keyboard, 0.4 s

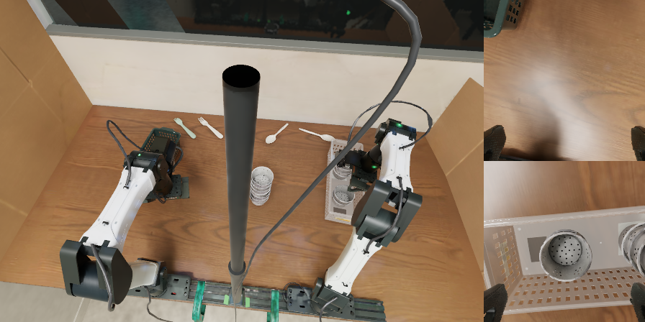R 386 763 450, -17 98 5, 30 0 95, 91. L -218 754 374, -3 99 16, 99 1 14, 92. Camera 930, 1 83 56, 100 -2 0

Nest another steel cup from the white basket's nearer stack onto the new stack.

R> d6 f14 s4
